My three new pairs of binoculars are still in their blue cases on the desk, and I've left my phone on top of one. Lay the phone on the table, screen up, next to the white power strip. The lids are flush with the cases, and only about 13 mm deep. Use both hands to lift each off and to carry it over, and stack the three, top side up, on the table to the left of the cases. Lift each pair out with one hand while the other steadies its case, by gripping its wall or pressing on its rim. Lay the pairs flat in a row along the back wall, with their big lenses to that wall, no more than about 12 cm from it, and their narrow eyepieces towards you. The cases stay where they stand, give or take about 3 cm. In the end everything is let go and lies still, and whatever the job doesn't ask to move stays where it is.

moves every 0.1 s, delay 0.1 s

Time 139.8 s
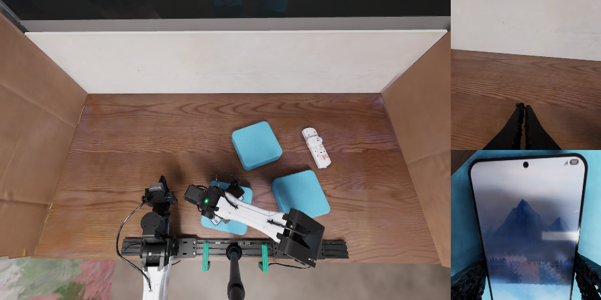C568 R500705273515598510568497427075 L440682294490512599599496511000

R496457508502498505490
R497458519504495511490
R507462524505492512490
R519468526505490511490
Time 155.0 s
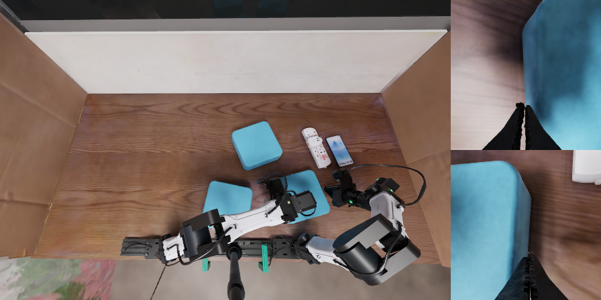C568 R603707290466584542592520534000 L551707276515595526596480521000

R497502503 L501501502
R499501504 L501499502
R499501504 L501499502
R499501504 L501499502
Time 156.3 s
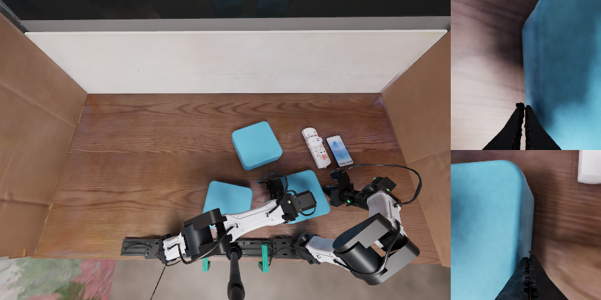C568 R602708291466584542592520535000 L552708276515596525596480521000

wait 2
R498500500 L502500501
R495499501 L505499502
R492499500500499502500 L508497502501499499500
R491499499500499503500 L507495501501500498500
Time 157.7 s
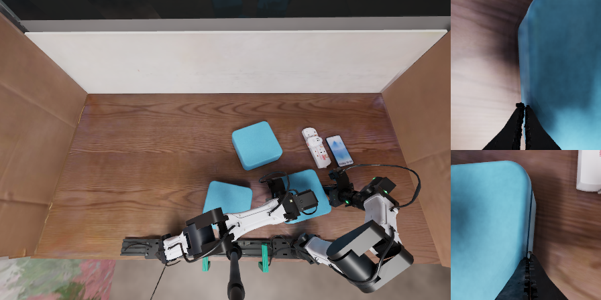C568 R600704291470584545592514536000 L553708277514596525596480521000

R484468499503498504500 L519429502504500484500
R487463502503498504500 L521426503505500483500
R488462502503498504500 L522426503505501483500
R488462502503498504500 L521428503505501484500
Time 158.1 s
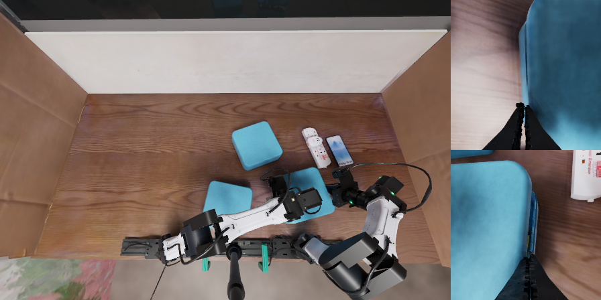C568 R600695291472584547593511536000 L552699276514596525596481521000

R487473501502498505500 L520440503504501485500
R487484501502498505500 L520451503504500485500
R485491499501498506500 L519461502504500486500
R485493499501498506500 L518464501504501486500
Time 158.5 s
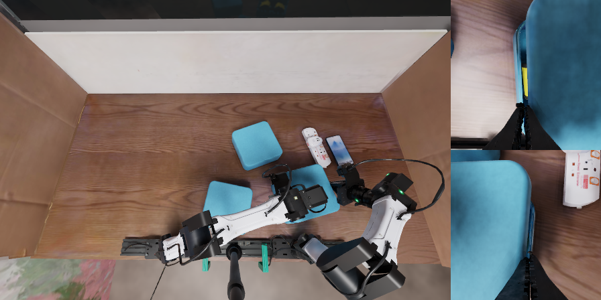C568 R600689292473584548593509536000 L553691277516595526595479521000

R485492499501498506500 L518464501504501486500
R484492499501498506500 L517464501504501486500
R484492499501498506500 L517464501504500486500
R484492499501498506500 L517464501504501486500
R477492500502498507500 L510465503504501487500
R470493501502499507500 L503466504504502487500
R458493503502499508500 L492468507504503487500
R449497502502500511500 L483473507503504488500
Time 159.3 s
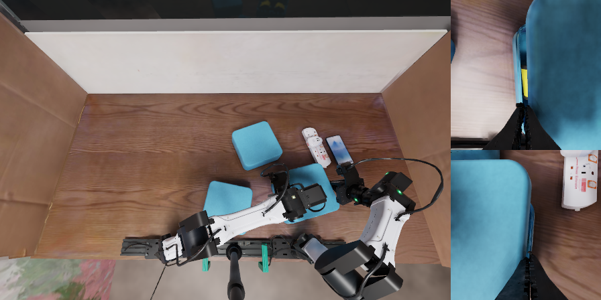C568 R599687293475583549593507536000 L551689278518595527595477521000

R443499500501500513500 L478477508503505489500
R441500499500501514500 L476478508503506490500
R440499499499501514500 L476479508503507490500
R440499499499502515500 L477479507503507490500
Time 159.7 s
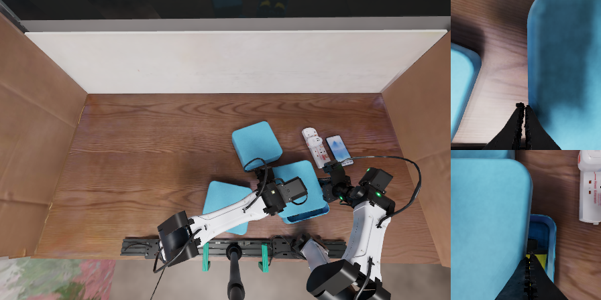C568 R587687295475582552593506536000 L539689282519594527595476519000

R440499498498502516500 L478480506503508490500
R440499497497501516500 L478481505503508490500
R440499497496501517500 L479482505503509489500
R440499496496500517500 L480483504502509489500
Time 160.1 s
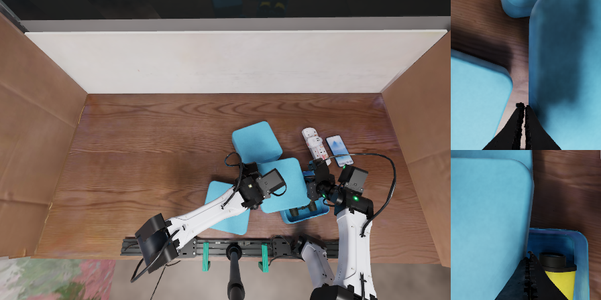C568 R574687297474580554594508533000 L525688287519594528596476516000

R440498496496500516500 L481484502502510490500
R440497495496500516500 L482485501502511490500
R441496495495500515500 L483486500502511489500
R441496495495500515500 L484487500501512489500
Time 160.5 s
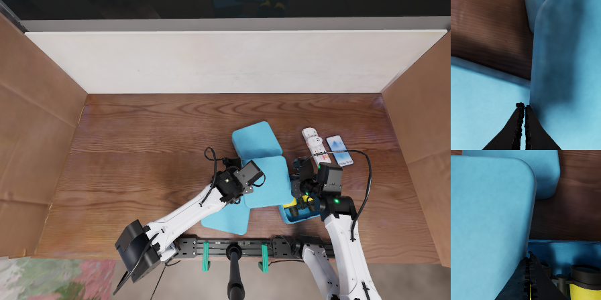C568 R561688299473580553595512530000 L511688291519594529596477513000

R442495496495500514500 L485487498501512489500
R443495495495500514500 L486488497500513489500
R443495496494499513500 L487489497500514488500
R443493498495499512500 L488490497500515488500
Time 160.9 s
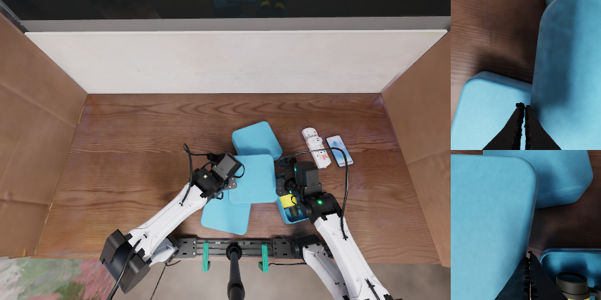C568 R547688300472580553595517526000 L497688296519593531597477511000

R443490500496500512500 L489492495500515489500
R443483504499500512500 L489493494500516489500
R443476508501501512500 L489494494500516489500
R442471512502502512500 L489496493499516489500
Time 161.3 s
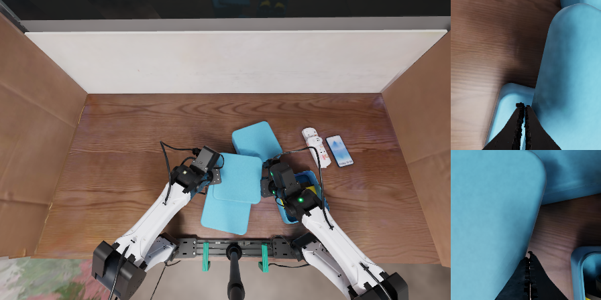C568 R535693298472583547595520522000 L485687300520593532597477508000

R443469514503502511500 L489497493499516490500
R443469514504502511500 L489498492499516490500
R443469514504503511500 L489498491498516491500
R443469514504503510500 L489499491498516491500
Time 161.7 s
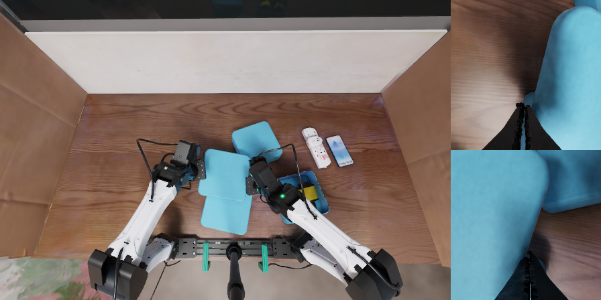C568 R522693300472584547596522519000 L472686304520592533597477504000

R443469515504503510500 L489498493499516490500
R443469515505503510500 L490497496500515490500
R444470514505504509500 L491497498500515490500
R444471513504504509500 L491497501500515491500
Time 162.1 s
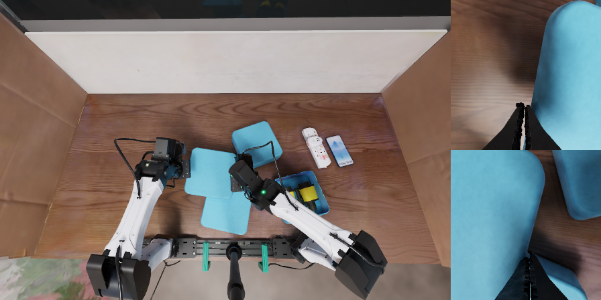C568 R508691302473584548596523515000 L459687306520593531598479500000

R444472512504504509500 L492493505501515490500
R445473510503503509500 L492489508503514490500
R445475509503503509500 L492488509504514490500
R445475509503502509500 L492489510504513490500
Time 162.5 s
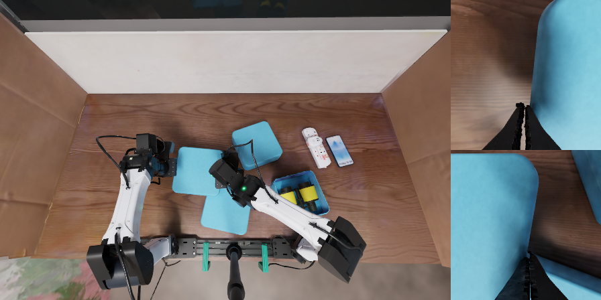C568 R496689305474583550596524511000 L446689308519594527598481496000

R445478509503502509500 L492492511504513490500
R445480508503501509500 L492494511504513490500
R445486507502500509500 L492500510502512490500
R446492507502500508500 L492505510502511490500
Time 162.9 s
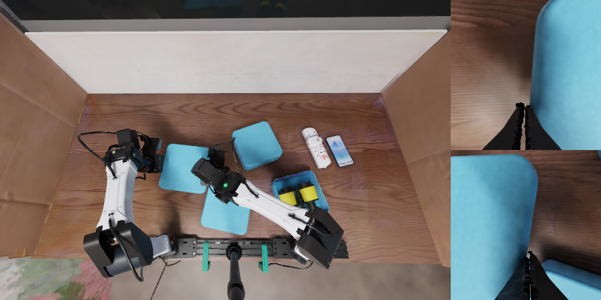C568 R483689308474582551596526508000 L433689312519595526598483491000

R448500507502499507500 L495514509501509489500
R450506507502499507500 L497519508500508488500
R460498506503498507500 L507512507501507488500
R460499506503498507500 L507514509502506488500
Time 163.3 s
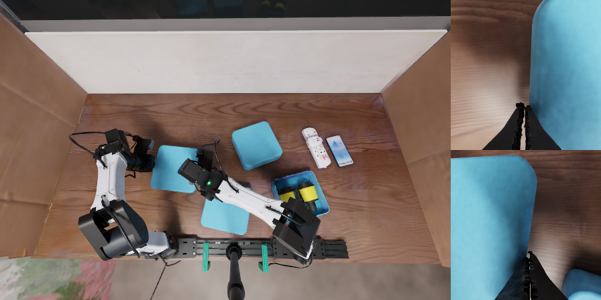C568 R473697309475583549596526506000 L423697313521596521598481489000

R457501507503497508500 L505516510502505489500
R459499506503497508500 L507515509502504489500
R463502503503497506500 L510515507501504488500
R462498504503497507500 L510512507502504488500
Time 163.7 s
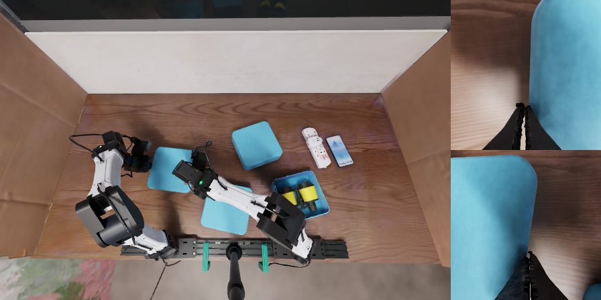C568 R467705311475584548597525506000 L417704314522596518597480489000

R461496505503497508500 L509513508502503488500
R467491504503497507500 L515507507503503489500
R469489503503497508500 L516504507503503489500
R468487504504498508500 L516502507503503490500
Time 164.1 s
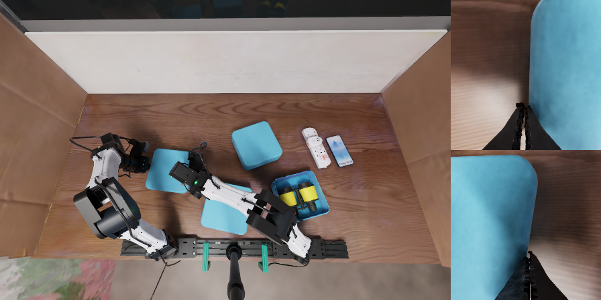C568 R463710311475584548597525506000 L413710315524596517597478488000

R468487503504497508500 L516504507503503489500
R470487502503497507500 L517502506503503490500
R470485502504497508500 L518501506503503490500
R469484503504497508500 L517500507503502490500
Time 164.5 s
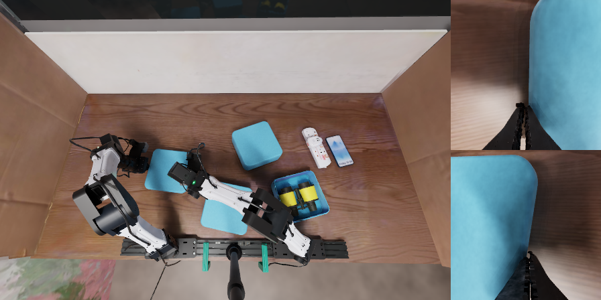C568 R461713312475584548597525506000 L411712316524596516597478488000

R470483502504497508500 L518500507503502490500
R470484502504497508500 L518500506503502490500
R470483503504497508500 L518500506503502490500
R471482503504497508500 L519498506503502490500
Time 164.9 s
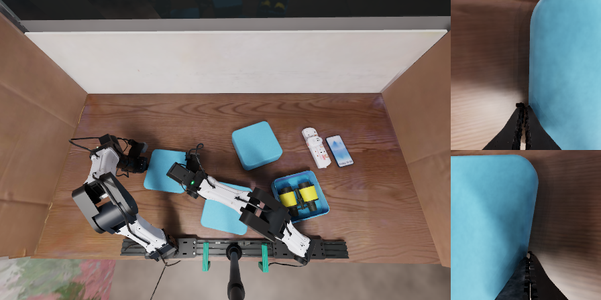C568 R459714312474584548596526507000 L410714316524596516597478488000

R473480502504498508500 L521497505503502490500
R474479502504498508500 L522496505503502490500
R474479502504498508500 L522496505503502490500
R474479502504497508500 L522496505503502490500
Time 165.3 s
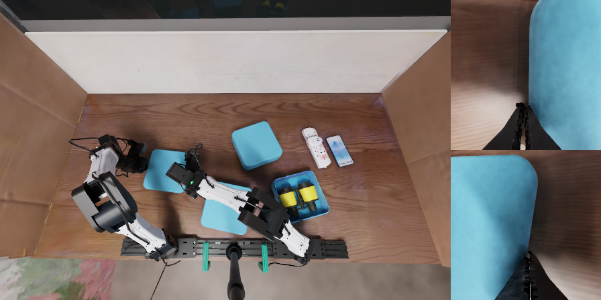C568 R459715312474584548596526507000 L409714316524596516597478488000

R475479501504497508500 L523496505503502490500
R476480500503497507500 L523497505503502490500
R476481499503497507500 L523497504503501490500
R476481499503497507500 L524497504502501490500
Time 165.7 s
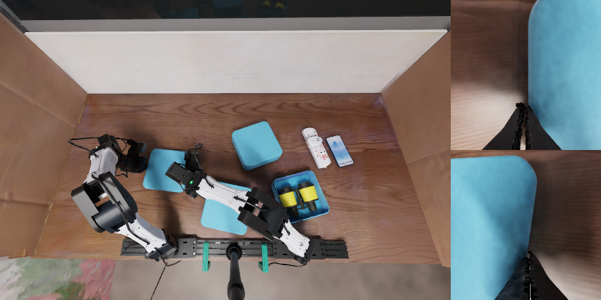C568 R458714313474583549596526506000 L408714317524596517597478487000

R477481498502497507500 L524497503502502489500
R473485501502496508500 L520501504502502489500
R469488504502496508500 L516505506502501489500
R468492505502496508500 L515509506502501489500
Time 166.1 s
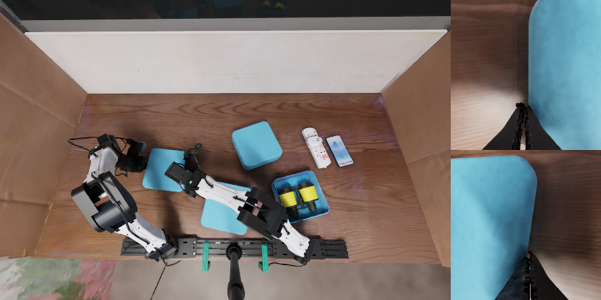C568 R457715314474583549596526506000 L408714317524596517597479487000

R468493505502496508500 L516510505502502489500
R471489503502496508500 L520506505502502489500
R473487502502496508500 L522505504502502489500
R474485502502496508500 L523505504502502490500
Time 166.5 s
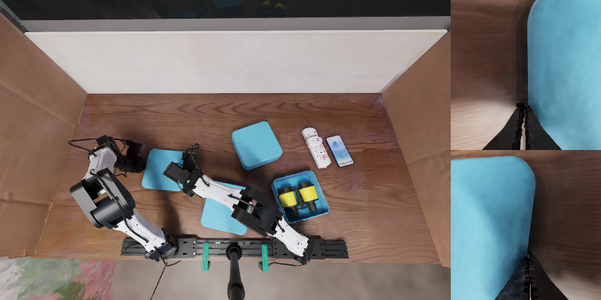C568 R455719315475583549596526506000 L405718318524596517597478488000

R474484502502496508500 L523505504502502489500
R475485501502496508500 L524506502502502489500
R476485501502496509500 L525507502502502489500
R476486501502496509500 L526507501501502489500
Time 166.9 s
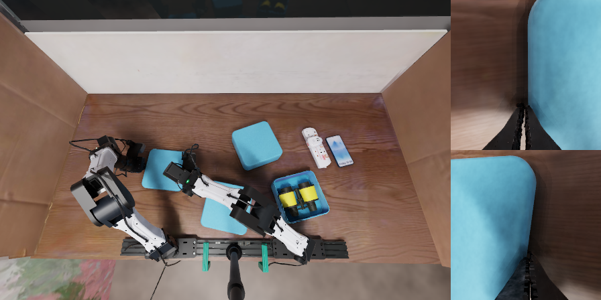C568 R454720316474583549596526506000 L404720319523596518597479487000

R478489500502496507500 L528509498500502488500
R480490499501496507500 L529508497500502488500
R480489499501496507500 L529505497500502488500
R480487498501496507500 L530504496500502488500
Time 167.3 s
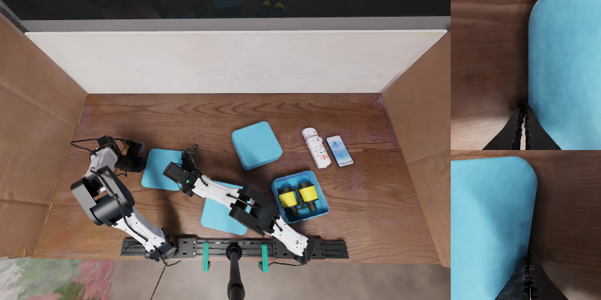C568 R453721316473582550596527507000 L403721320522596519597480487000

R481487498501496506500 L530504495499502488500
R481487498501496506500 L530504496499502488500
R481487498501496506500 L530504496499502488500
R481487498501496506500 L530504495499502488500
R481487498501496506500 L530504496499502488500
R489491499501497504500 L522504495499501490500
R497496499502498502500 L514504494499500492500
R505501500502500500500 L506504494500500495500
R514505499502501497500 L500504494500499497500
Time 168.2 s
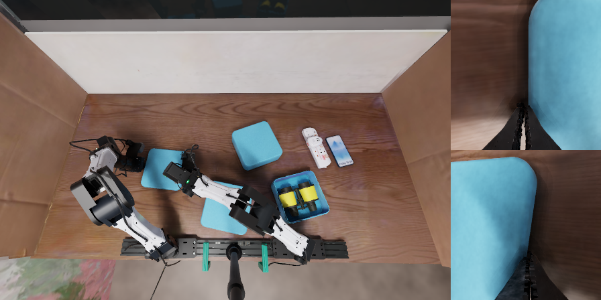C568 R453721316472582551596528507000 L403721320522596519597480487000

R520502499501501496500 L495503495
R526500498500501496500 L491502496499500497500
R528493498500501496500 L487495497
R527487500500501496500 L485488498
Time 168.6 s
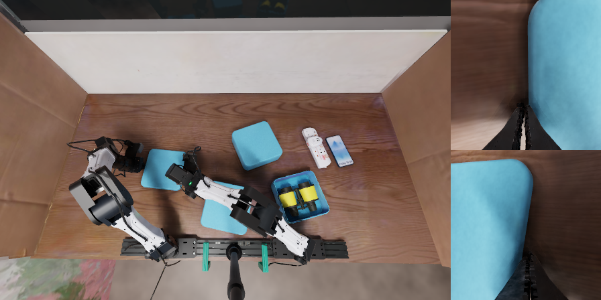C568 R455721315471581551595530507000 L402721319525595519596477487000

R524464504501501496500 L490466500
R522442508502501497500 L495447502
R524434515504500500500 L507449506504498504500
R525435524506499503500 L516453510507497506500
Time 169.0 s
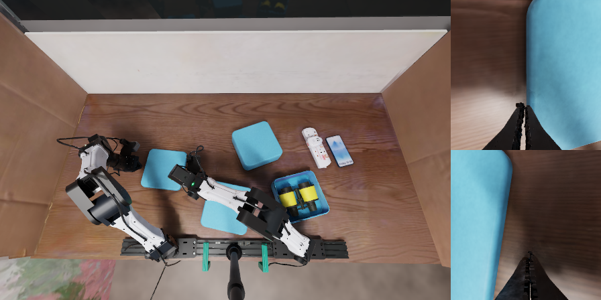C568 R461716311475585546597524508000 L401714318529595515596473488000

R535450529506499501500 L528464509507495505500
R545468528504498498500 L540478505504494503500
R551483523503496496500 L544490501502492501500
R552488521502495495500 L544494500502491501500
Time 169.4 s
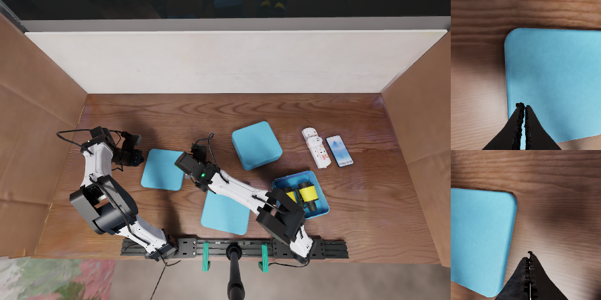C568 R468702318471582548595528510000 L409704322524595523597479488000

R551485521502495496500 L543493499502490501500
R549482521503495497500 L542492499502489501500
R549481520503495497500 L541493499502489502500
R549483519503494497500 L540494498502489502500
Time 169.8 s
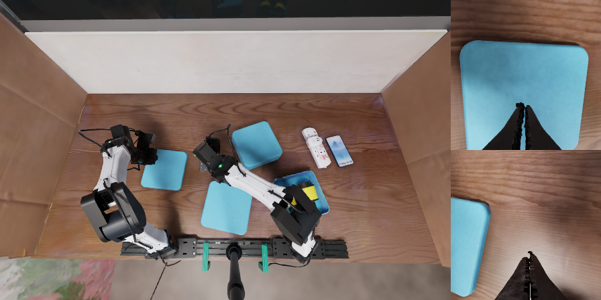C568 R482700323470584546595526514000 L424703324522594527597479492000

R549485518503494497500 L539495497501489502500
R549486518503494497500 L538495498502488502500
R549487517503494497500 L537495499502488502500
R549487517503493497500 L537495498502488502500
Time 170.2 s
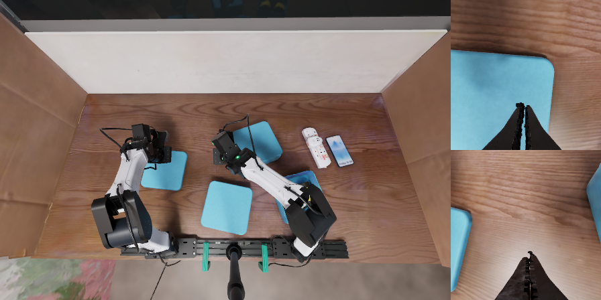C568 R495698330469584546595525518000 L439703326520593531598480496000

R549490516502493496500 L536495498502488502500
R549492514502493496500 L535495498503488502500
R549494512502493496500 L534495498503488502500
R549494512502493497500 L533495498504487503500
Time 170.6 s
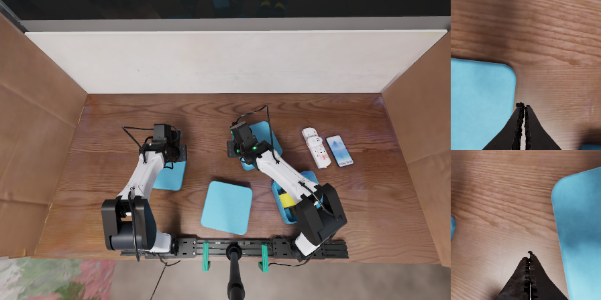C568 R508696336468583545594525523000 L454702327519592535598480500000

R549494512502493497500 L532495500504487503500
R549495511501493497500 L531495500504487503500
R548494511501493497500 L530495501504487502500
R547493512502492497500 L531495503505487502500
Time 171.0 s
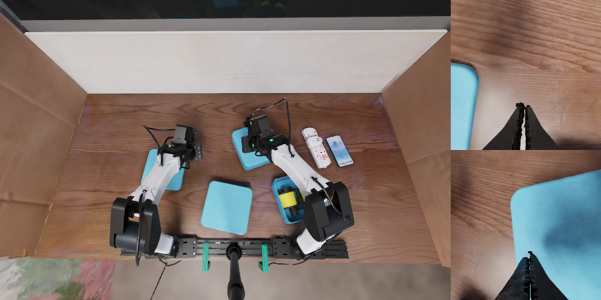C568 R522696341466584542593524527000 L468701328516591538598481505000

R545491515503492497500 L532495506505488502500
R544490518504492497500 L532495508506488502500
R543492521504492498500 L533494512507488502500
R545498519502493497500 L533492513507488502500
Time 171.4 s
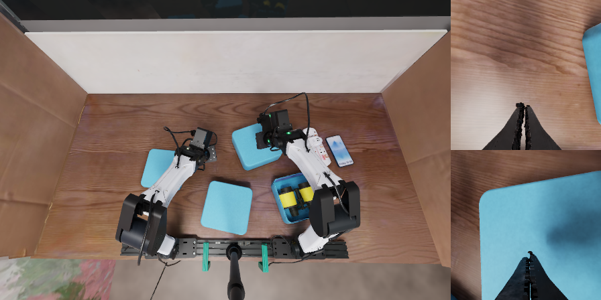C568 R535695345465584541592523532000 L482702328513590541598481510000

R545502518501493497500 L534491513508488502500
R543502517502493498500 L532491513508488502500
R531501513502494498500 L520491511507489501500
R527502510502494498500 L515491511506490501500
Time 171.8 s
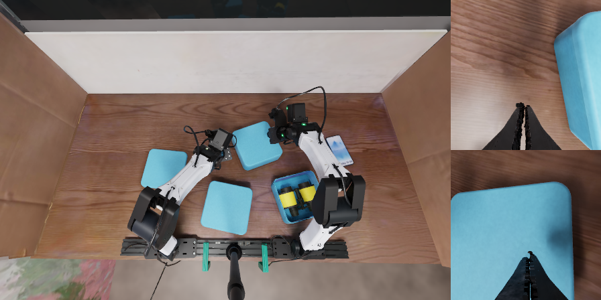C568 R548696350463584540590522536000 L495701329510589545597482515000

R525503510502495498500 L513492510506491501500
R526504510501496498500 L515492509506492502500
R527505508500497498500 L513494506505493502500
R523504507501498498500 L510493506505493502500
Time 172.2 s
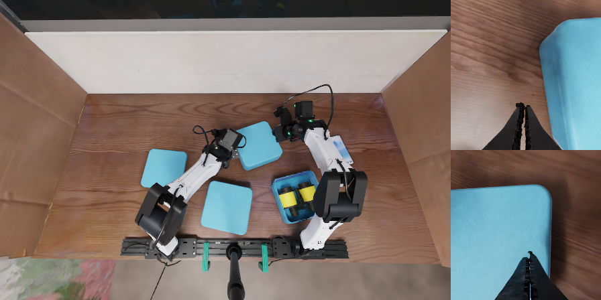C568 R553697353462584539589521541000 L501701331508587549596481519000

R520503506 L507493506504494502500
R516501504 L503494505504495502500
R516501505501499499500 L503494505504495502500
R517501506 L504494505504495502500
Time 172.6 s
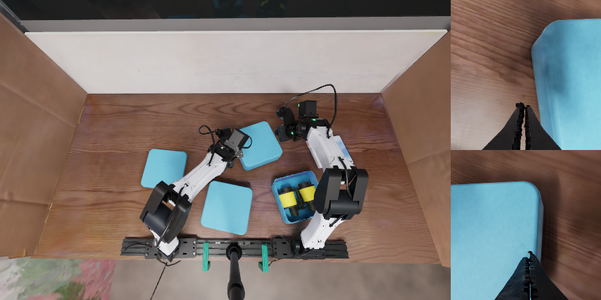C568 R556698354461584538588521543000 L504701332507586550596481521000

R517501505 L504494505504496501500
R517502504 L504494505504496501500
R517502504500499499500 L504494505504496502500
R515501503 L503494505504496502500
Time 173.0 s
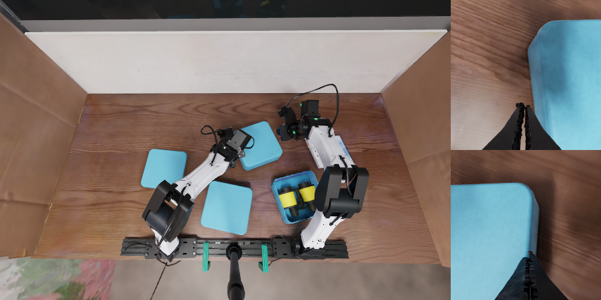C568 R558699355461584539587521544000 L506701332506586551596480522000

R513501502 L500494504503496502500
R511500501 L498494503503496502500
R511500501 L498494504503497502500
R511500501 L498494504503497502500
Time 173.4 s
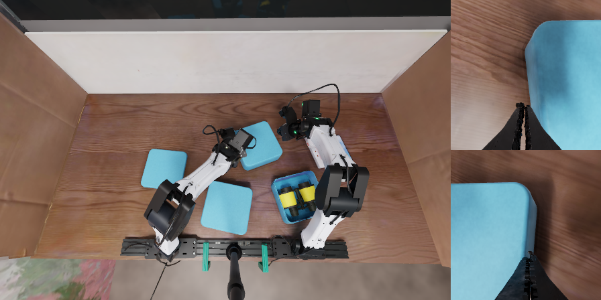C568 R559699355460583538587521545000 L507701332505586551595480523000

R511500501 L498494503503497502500
R509500502 L498495503503498501500
R506500501 L498497501
R503500500 L499498501
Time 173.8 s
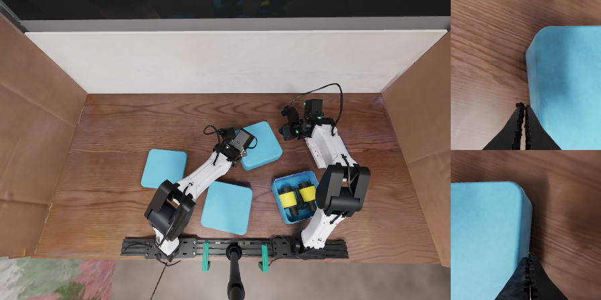C568 R561699355461584538587521544000 L507700333503585552595481524000

hold
hold
hold
R502506501 L500503501
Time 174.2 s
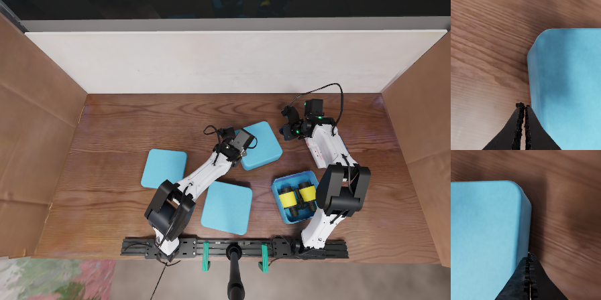C568 R562699355461584538587520545000 L507700333502585553595482525000

R503512502 L499507502
R502518502 L498514501
R501520499 L496521498
R499518495 L494524495496500503500
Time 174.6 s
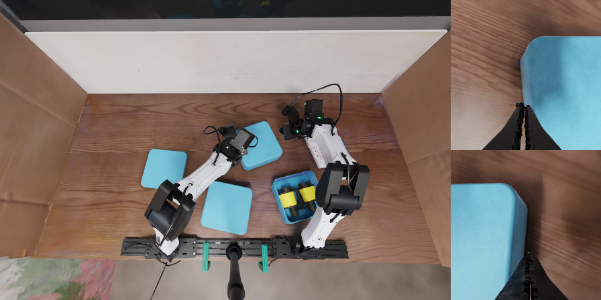C568 R562701357461583540587519545000 L508698335505582556595478524000

R497520491496500500500 L494528494495500504500
R496520490496500500500 L496526495496500503500
R495521490496500500500 L497524495496500503500
R495519490497500500500 L496522493496500503500
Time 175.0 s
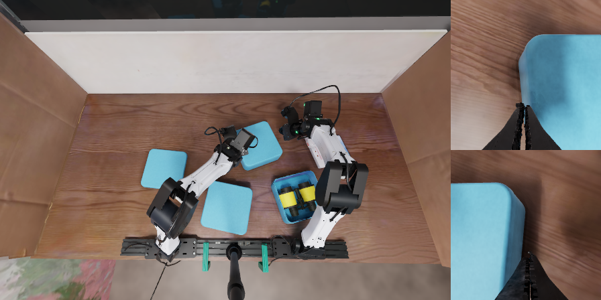C568 R562703358461583540587519545000 L509701336505582556595478524000

R493517490497500500500 L498521494496500503500
R492516489496500500500 L500519495496500502500
R491515489496501500500 L501519495497500502500
R491513490497501500500 L500515496497500502500
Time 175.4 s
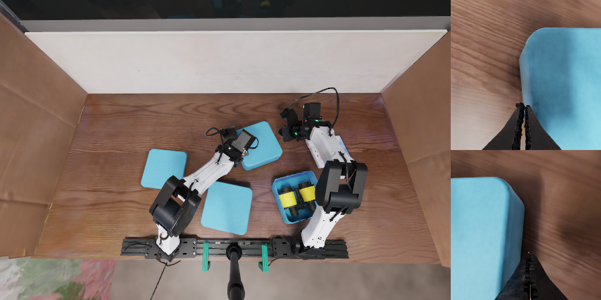C568 R562705357461583540587519545000 L509704336504583555595479524000

R492512490496501500500 L499511497
R494510491496501500500 L497510497
R495509492497501499500 L497509497
R495509492497501499500 L497508497
